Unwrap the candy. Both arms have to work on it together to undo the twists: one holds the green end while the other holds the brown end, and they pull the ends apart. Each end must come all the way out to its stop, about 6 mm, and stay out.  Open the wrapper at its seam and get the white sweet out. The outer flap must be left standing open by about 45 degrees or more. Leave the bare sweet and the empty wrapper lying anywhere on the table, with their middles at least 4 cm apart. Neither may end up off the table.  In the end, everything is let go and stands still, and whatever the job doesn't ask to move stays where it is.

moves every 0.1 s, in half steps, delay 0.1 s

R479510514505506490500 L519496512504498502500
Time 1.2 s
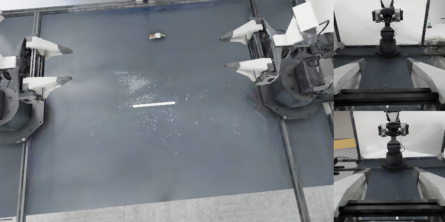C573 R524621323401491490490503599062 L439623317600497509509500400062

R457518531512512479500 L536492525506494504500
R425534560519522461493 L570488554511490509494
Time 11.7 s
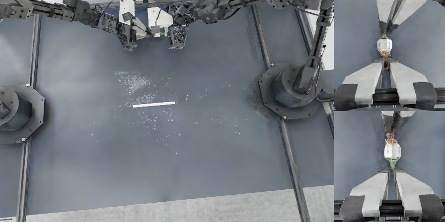C573 R491699389458588524491470595005 L476699387583556507508501400005

R504500504 L496498506
R504500504 L496500506
R504500504 L496498506
R504500504 L496498506
R502500502 L498500504
R502500500 L500500500
R502500500500500498514
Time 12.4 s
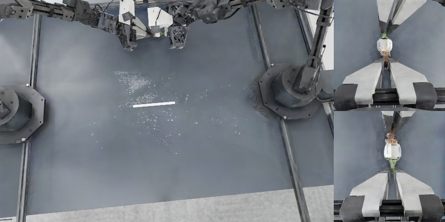C573 R491699389458587524491470595005 L476699387583556508508501400005

R502500500500502500514
R500500498500502500510
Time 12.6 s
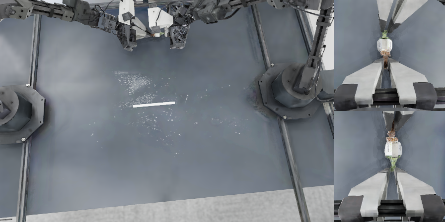C573 R493700390460588524491471595017 L474700389582556509511501401005

R492498495 L511494491
R490496495 L513494485
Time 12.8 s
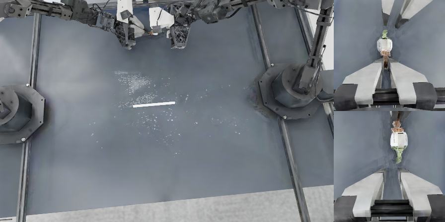C573 R493700390460588524492471595017 L474700390582556510511501401005

R490498495 L513496487
R490498495 L511494489
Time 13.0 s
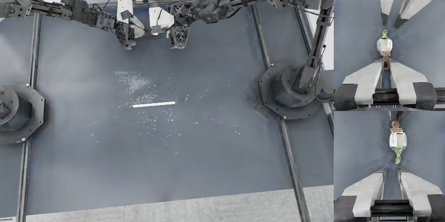C573 R493700390460588524492471595017 L474700389582556509511501401005

R492490495494498501500 L507502493
R492484495486498499500 L504508498
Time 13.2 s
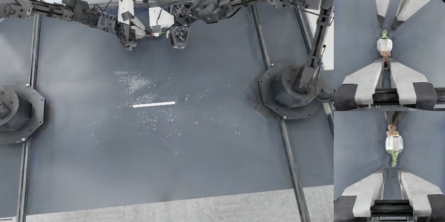C573 R493700389460589523492472596017 L475699388582556509510501400005

R494478499476500498500 L502512500
R492476505470502499500 L500518500
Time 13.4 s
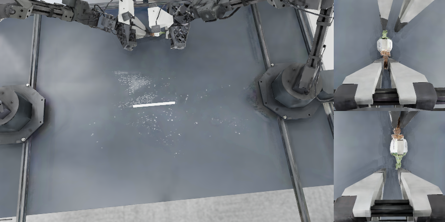C573 R492698388461590516489478597017 L475699388583556509510502400005

R487482509466504499495 L500520498
R483490507464504499495 L500522498
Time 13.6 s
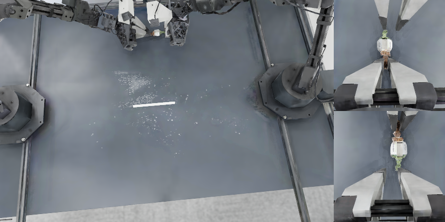C573 R491696388461592506490490599015 L475699388583555509510502401005

R482504504470502497484 L498524498
R482510504480502498486 L498522498
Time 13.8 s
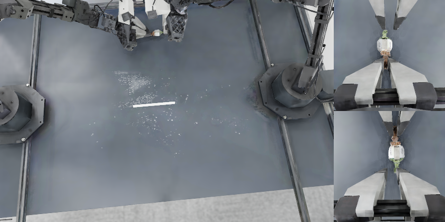C573 R490695388461592500491497600003 L475700388583555509510502401005

R483510507490502499500 L498520498
R488510505 L498522498
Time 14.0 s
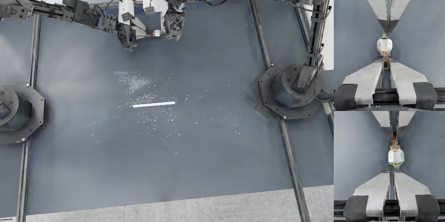C573 R488696389461592497492500600000 L475700388583555509510502401005

R494508505 L498518498
R498508506 L498520498
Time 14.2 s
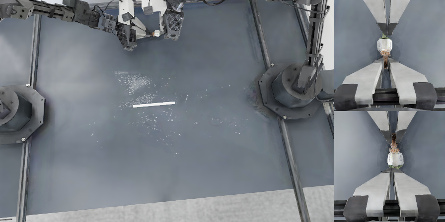C573 R488696389461592496492500600000 L475701388583556509510501400005

R498506504 L500512500
R498504506 L500506502
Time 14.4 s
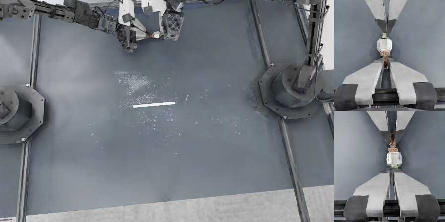C573 R488696389461592496492500600000 L475702388582556508510501400005

R498504506
R498506504
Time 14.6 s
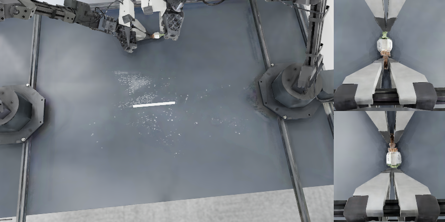C573 R488696389461592496492501600000 L475702388582556508510501400005

R500504502
hold
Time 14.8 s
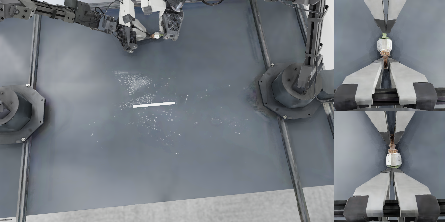C573 R487697389461592496492501600000 L475702388582556508510501400005

hold
R500500504
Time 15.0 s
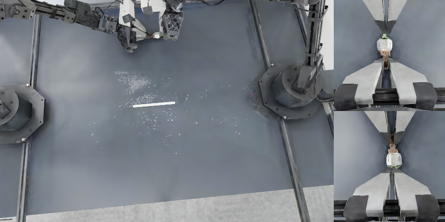C573 R487697389461592496492501600000 L475702388582556508509501400005

hold
hold
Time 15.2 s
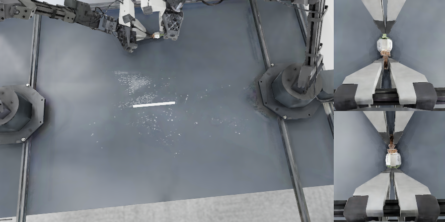C573 R487697389461592496492501600000 L475702388582556508509501400005

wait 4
R492500501
R482502500
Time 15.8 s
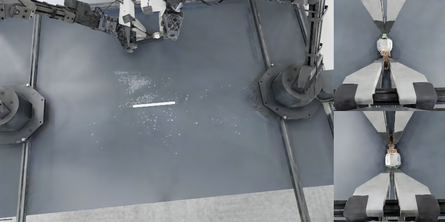C573 R487697390461592496492501600000 L475702388582556508509501400005

R478504498
R478504496
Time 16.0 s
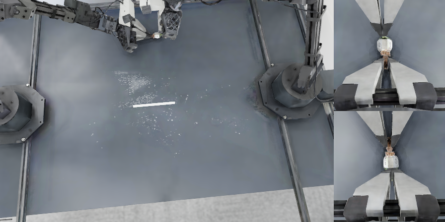C573 R486697390461592496492501600000 L475702388582556508509501400005

R485502493
R489502491
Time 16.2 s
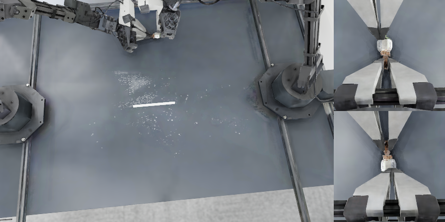C573 R484698391461592496492501600000 L475702388582556508509501400005

R495502492
R497500492
